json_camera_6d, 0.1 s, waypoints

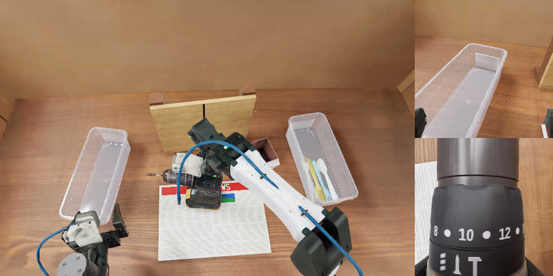R -23 119 792, -35 42 84, 10 -87 48, 53. L -283 193 722, -20 -72 66, 98 -21 7, 94. Camera 933, -1 -47 -88
{"right": {"position": [-0.023, 0.119, 0.792], "rotation": [-0.931, -0.253, -0.264, 0.101, -0.872, 0.479], "gripper": 0.053}, "left": {"position": [-0.283, 0.193, 0.722], "rotation": [-0.086, -0.663, -0.744, 0.975, -0.208, 0.072], "gripper": 0.094}}

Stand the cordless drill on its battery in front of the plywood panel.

{"right": {"position": [-0.019, 0.121, 0.789], "rotation": [-0.930, -0.265, -0.253, 0.116, -0.868, 0.482], "gripper": 0.012}, "left": {"position": [-0.283, 0.194, 0.722], "rotation": [-0.089, -0.661, -0.745, 0.975, -0.210, 0.070], "gripper": 0.095}}
